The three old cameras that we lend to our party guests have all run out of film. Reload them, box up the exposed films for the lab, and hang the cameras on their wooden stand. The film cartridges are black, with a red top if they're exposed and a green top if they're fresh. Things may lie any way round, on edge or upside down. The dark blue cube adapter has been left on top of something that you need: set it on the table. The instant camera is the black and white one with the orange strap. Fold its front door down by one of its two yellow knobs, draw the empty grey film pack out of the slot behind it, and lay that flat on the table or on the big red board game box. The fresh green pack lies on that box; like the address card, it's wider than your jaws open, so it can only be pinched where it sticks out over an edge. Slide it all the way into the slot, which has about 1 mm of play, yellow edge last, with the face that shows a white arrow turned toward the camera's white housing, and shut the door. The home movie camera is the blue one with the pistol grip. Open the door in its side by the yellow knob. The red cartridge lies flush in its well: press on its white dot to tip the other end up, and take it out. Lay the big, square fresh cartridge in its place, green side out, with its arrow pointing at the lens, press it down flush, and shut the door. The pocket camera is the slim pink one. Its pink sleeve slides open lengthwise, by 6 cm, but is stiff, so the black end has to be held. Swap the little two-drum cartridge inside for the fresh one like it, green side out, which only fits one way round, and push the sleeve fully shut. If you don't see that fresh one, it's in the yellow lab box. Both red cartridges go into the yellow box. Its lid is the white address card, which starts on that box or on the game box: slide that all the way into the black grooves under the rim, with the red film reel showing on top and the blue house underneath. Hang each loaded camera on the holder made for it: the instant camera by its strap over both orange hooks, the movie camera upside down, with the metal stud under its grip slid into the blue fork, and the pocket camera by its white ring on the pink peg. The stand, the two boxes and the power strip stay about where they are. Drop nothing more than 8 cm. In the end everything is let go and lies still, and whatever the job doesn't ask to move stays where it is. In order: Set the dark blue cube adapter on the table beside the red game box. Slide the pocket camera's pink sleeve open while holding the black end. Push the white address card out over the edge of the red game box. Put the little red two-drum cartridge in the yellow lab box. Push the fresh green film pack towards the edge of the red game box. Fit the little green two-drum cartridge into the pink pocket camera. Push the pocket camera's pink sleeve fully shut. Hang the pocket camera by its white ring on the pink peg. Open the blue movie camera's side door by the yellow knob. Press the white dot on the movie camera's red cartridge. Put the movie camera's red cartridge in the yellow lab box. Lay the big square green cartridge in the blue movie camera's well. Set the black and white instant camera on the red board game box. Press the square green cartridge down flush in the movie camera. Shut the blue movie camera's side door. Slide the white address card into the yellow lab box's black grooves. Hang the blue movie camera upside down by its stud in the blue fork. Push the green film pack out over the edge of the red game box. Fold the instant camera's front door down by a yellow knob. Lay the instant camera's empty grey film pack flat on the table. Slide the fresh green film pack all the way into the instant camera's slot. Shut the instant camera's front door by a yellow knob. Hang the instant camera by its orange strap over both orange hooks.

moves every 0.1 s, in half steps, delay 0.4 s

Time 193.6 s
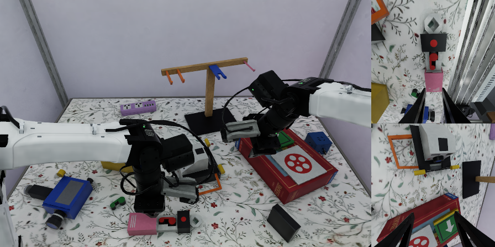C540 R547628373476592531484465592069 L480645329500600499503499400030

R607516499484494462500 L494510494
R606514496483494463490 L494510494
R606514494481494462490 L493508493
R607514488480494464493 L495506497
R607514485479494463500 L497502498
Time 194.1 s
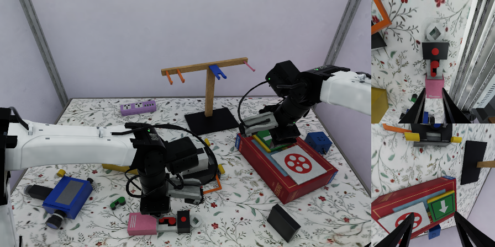C540 R563625378489594532477467591069 L481646330501600499505499400030

R607516480478494464500
R607518478475492465500
R604520474474492467500
R601522472473492468500
R575520472477494473500
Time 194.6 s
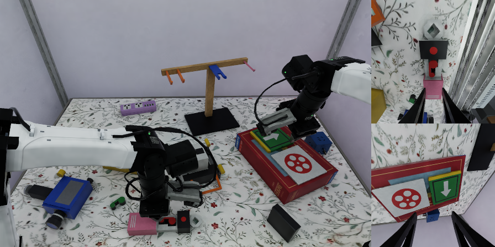C540 R578624381502596528469474591060 L481647329500600499505499400030

R569524470476494475500
R563526469476494478500
R567528469476496478500
R557526470478500482500
R546534468477500483500
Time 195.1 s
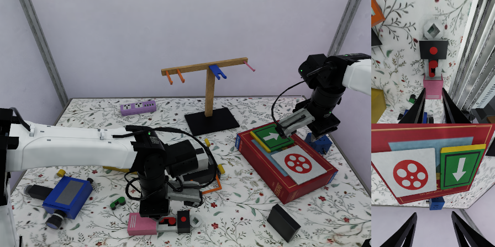C540 R591625381511597523464482591060 L481647329500600499505499400030

R536540466478500486500
R534546465478500486500
R536550461476502485500
R536550461478502486500
R536546466480502487500
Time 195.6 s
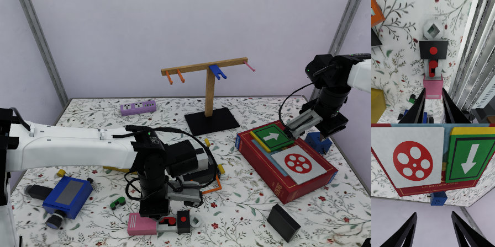C540 R597625381516596522460486591060 L481647329500600499505499400030

R536548469480502487500
R533542471481502488500
R528538471481502488500
R525534468483504489500
R525534468483504489500
